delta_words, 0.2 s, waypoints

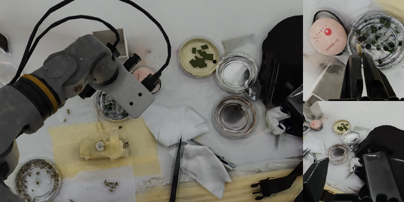R 279 523 107, -43 57 70, 86 3 50, 82. L -59 677 214, 18 98 5, -68 16 -72, 5. Camera 711, 0 96 27, 100 0 0

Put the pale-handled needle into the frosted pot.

R right 0 tipaway 0 L right 6 up 28 tipaway 7 cw 8 tipleft 2 close 5
